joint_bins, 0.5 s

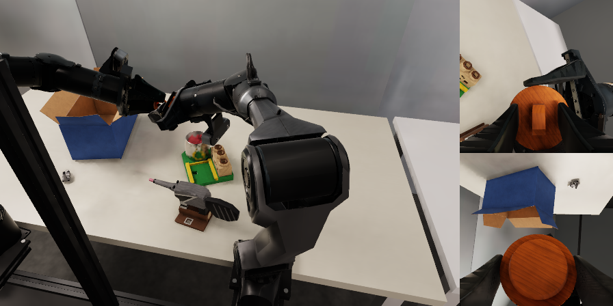R joints 22 68 -47 69 46 90, 231 -46 267, 32 84 -45, -94 32 -8, 69. L joints -25 80 -54 -84 43 35, 239 -26 274, 21 -92 -33, -35 -39 85, 40. Camera -316 -294 630, 75 15 -64, 20 -98 1

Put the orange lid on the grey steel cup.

128 128 128 128 128 129 159 127 127 129 126 126 129 42
